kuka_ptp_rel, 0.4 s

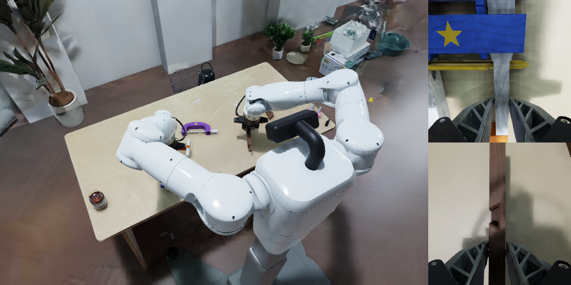R joints -7 -50 -18 -90 155 4 -65, 470 -175 51, 23 -12 -97, -44 -90 0, 16. L joints -6 -60 47 -71 60 -41 -5, 511 199 20, 14 -6 -99, 43 90 0, 14. Camera -277 364 1099, 56 -27 -78, -43 -90 0

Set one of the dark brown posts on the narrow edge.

R: PTP_REL {A1 -0.64, A2 0.37, A3 0.62, A4 -0.15, A5 -0.50, A6 0.31, A7 0.15}
R: GRIP(0.0)
L: GRIP(0.0)
